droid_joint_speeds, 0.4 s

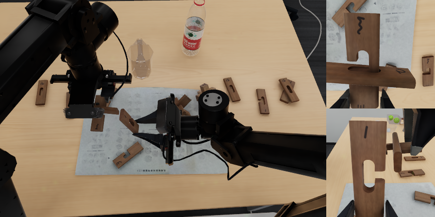R joints 39 90 35 41 -46 -16, 240 32 143, 9 98 -17, 100 -9 4, 28. L joints -28 110 114 -93 4 157, 308 123 176, -7 -7 -100, 9 99 -7, 28. Camera -1 4 704, 46 -5 -88, -5 -100 3

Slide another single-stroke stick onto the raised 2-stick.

[0.03, 0.03, 0.02, 0.02, 0.03, 0.03, 1.00, 0.00, 0.00, 0.00, 0.00, 0.00, 0.00, 0.99]
